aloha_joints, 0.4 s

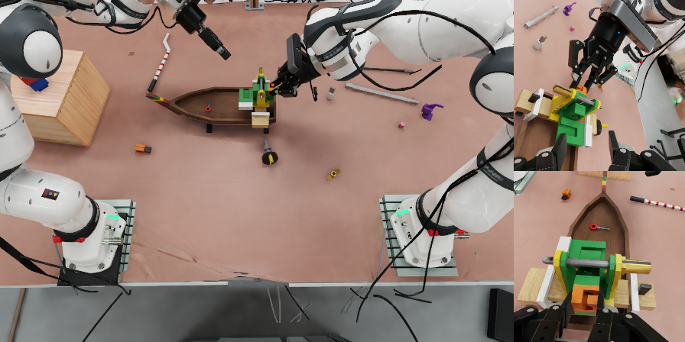R joints 44 12 -2 -129 82 148 -119, 412 -58 170, 1 71 -71, 100 -1 0, 29. L joints -12 28 -12 -97 -52 100 69, 469 91 266, -52 -68 -52, -71 0 70, 50. Camera -225 8 1027, 37 -1 -93, -2 -100 0
[-0.212, 0.490, -0.209, -1.690, -0.907, 1.743, 1.201, 0.56, 0.775, 0.212, -0.038, -2.255, 1.436, 2.591, -2.071, 0.33]

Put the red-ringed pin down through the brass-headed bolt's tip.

[-0.249, 0.428, -0.201, -1.687, -0.687, 1.729, 1.410, 0.56, 0.775, 0.212, -0.038, -2.255, 1.436, 2.590, -2.071, 0.00]
